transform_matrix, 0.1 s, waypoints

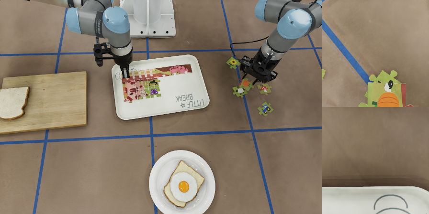R 332 -105 17, 0 -1 -100, -99 -10 0, 0. L 409 398 70, -1 0 -100, -63 -78 1, 43. Camera 852 -40 828, -41 8 -91, 8 100 5
right matrix: 0.100 -0.995 -0.003 0.332 -0.995 -0.100 -0.006 -0.105 0.005 0.004 -1.000 0.017; gripper: 0.000
left matrix: 0.777 -0.630 -0.009 0.409 -0.630 -0.777 -0.002 0.398 -0.006 0.007 -1.000 0.070; gripper: 0.043

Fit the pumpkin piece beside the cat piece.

right matrix: 0.093 -0.996 0.001 0.332 -0.996 -0.093 -0.003 -0.106 0.003 -0.001 -1.000 0.017
left matrix: 0.782 -0.623 -0.002 0.409 -0.623 -0.782 0.001 0.399 -0.002 0.000 -1.000 0.100; gripper: 0.036
